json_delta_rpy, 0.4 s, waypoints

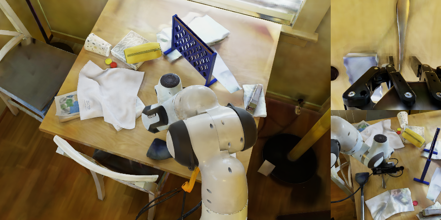R 539 141 16, 0 -1 -100, -92 39 0, 34. Camera -84 164 1367, 45 0 -89, 0 -100 0

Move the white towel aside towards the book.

{"arm": {"position": {"x": 6.2, "y": 22.0, "z": 81.5}, "rotation": {"roll": 0.0, "pitch": 0.2, "yaw": -7.3}}}
